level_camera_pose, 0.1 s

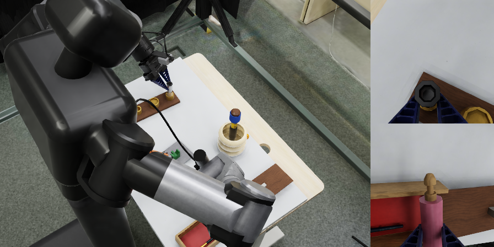R 139 1271 576, 17 96 23, 71 -28 64, 21. L -64 1287 1053, 57 73 -37, -54 -1 -84, 20. Camera 1369, 0 83 56, 100 0 0
R535818394517596523571472564021 L484822513557573463446499416020

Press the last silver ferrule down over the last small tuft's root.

R535818394517596523571472564000 L484823514557573463447499415000
